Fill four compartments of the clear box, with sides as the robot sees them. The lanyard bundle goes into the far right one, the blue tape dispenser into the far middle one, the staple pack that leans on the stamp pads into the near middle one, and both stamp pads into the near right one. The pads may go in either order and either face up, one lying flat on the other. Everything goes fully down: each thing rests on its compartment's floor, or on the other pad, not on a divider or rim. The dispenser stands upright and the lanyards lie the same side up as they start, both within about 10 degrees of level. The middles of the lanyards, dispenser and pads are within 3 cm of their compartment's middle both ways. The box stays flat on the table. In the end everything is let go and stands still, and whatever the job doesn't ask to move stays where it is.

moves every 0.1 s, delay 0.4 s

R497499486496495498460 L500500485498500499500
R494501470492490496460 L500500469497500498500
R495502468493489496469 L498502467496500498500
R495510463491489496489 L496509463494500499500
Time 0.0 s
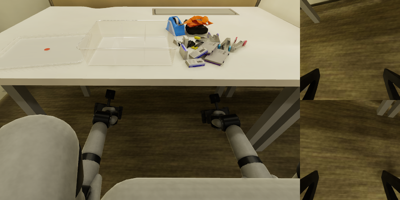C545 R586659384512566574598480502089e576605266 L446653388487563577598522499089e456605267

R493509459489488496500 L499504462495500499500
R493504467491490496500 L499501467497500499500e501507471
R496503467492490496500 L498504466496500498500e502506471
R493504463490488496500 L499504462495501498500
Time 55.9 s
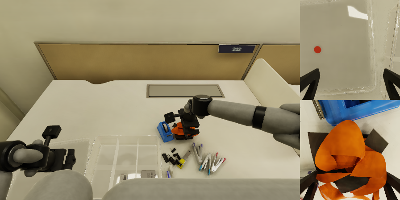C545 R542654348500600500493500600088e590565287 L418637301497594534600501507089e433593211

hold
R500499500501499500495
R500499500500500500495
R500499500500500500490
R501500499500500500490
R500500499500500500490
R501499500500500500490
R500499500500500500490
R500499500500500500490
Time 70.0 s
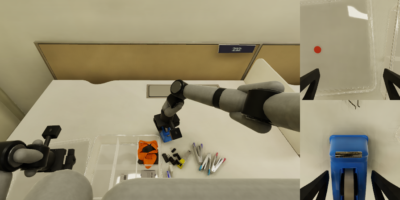C545 R517657349500600500406500466057e563561300 L418637301497594534600501507089e433593211

R500499500500500500492
R500499500500500500492
R500483500500500500492
R500466500
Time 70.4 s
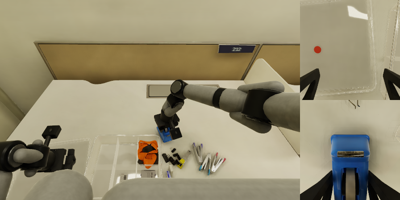C545 R517657349499600500406500466046e563561300 L418637301497594534600501507089e433593211

R501454503
R503451508
R491460497502503499490
R478469486501506499490
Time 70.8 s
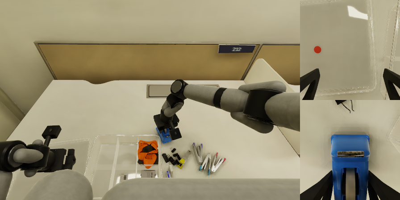C545 R515653346498600498406498466046e566558300 L418637301497594534600501507089e433593211

R470483480501507500490
R469493482501506500490
R472499482500506499490
R471500481500507499490
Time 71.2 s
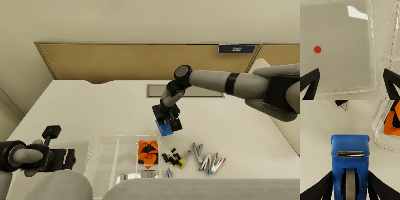C545 R513639346499600499405499470046e571551300 L418637301497594534600501507089e433593211

R464499478500506501490
R463499476500505501490
R466501477500506501490
R467500478500506501490
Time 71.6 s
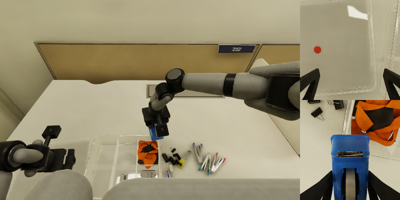C545 R501636338501600501402501481046e570550300 L418637301497594534600501507089e433593211

R468500479499505501490
R477499484499503501490
R481498487500503501490
R484499489500503500490
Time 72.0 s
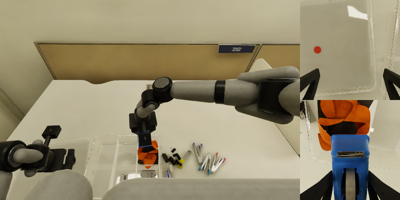C545 R490637331500600501401500489046e567553300 L418637301497594534600501507089e433593211

R483499488500503500490
R484498489
R487498492500501500490
R490498494500501500490
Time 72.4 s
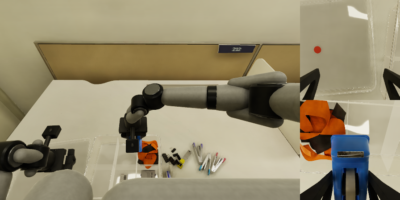C545 R482638326500600501400500495046e563556300 L418637301497594534600501507089e433593211

R491499494500502500490
R492500494
R491499493
R491498494500501501490
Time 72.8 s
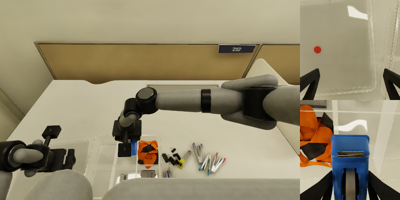C545 R477638322500600501400500498046e561557300 L418637301497594534600501507089e433593211

R494498497
R496498498
R497498498
R497498498
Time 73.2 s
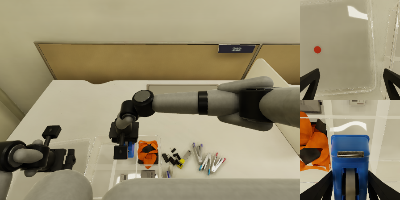C545 R475638320500600500400500500046e559558300 L418637301497594534600501507089e433593211

R498498499
R498498499
R498498499
R498499499
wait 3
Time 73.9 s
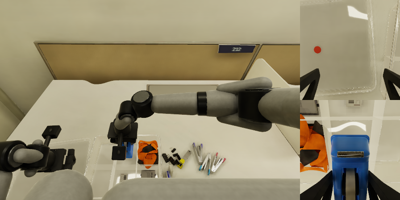C545 R474638320499600500400499501046e559559300 L418637301497594534600501507089e433593211

hold
R501507500
R500514499
R500519498
R499520499
R498518500
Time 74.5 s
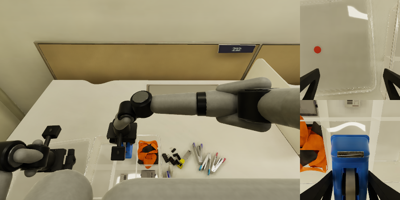C545 R474638320499600500400499500046e558559300 L418637301497594534600501507089e433593211

R498518499
R498517498
R498515498
R498511498
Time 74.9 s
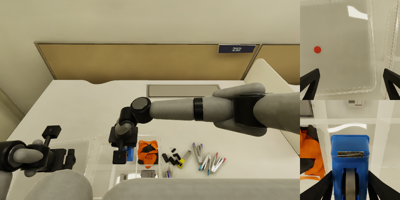C545 R474646320500600501400500502046e557563299 L418637301497594534600501507089e433593211

R498506498
R498505499
R499506500
R499507499
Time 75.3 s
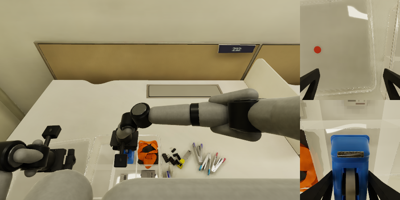C545 R474652320500600501400500502046e555565298 L418637301497594534600501507089e433593211

R499507498
R499507498
R499505499
R499502499
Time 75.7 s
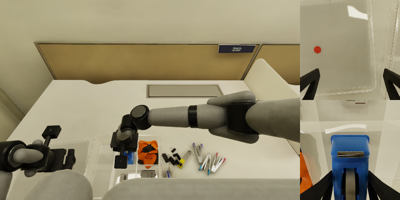C545 R474655320500600501400500502046e554567297 L418637301497594534600501507089e433593211

R498499499
hold
hold
hold
